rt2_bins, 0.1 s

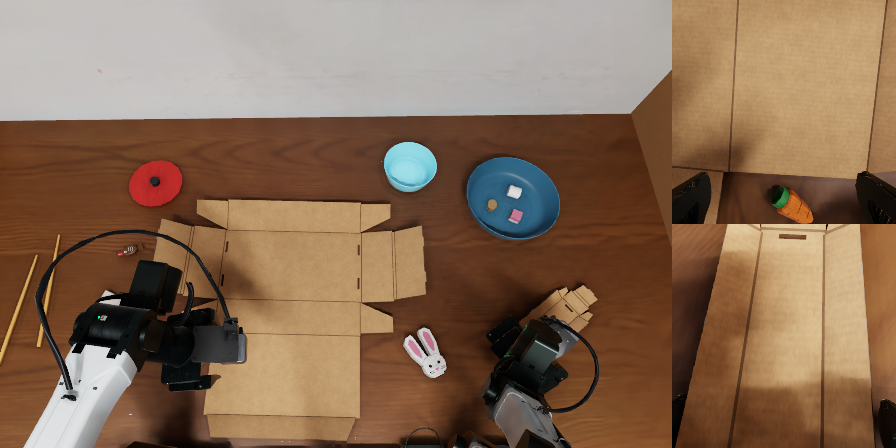R 208 -426 14, 42 -55 -72, -79 -61 0, 91. L 186 163 127, 0 -34 -94, -100 -3 1, 71. Camera 78 -32 896, 41 -2 -91, -2 -100 1

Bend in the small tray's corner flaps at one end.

0 128 128 128 128 128 128 0 128 128 128 128 128 128 55
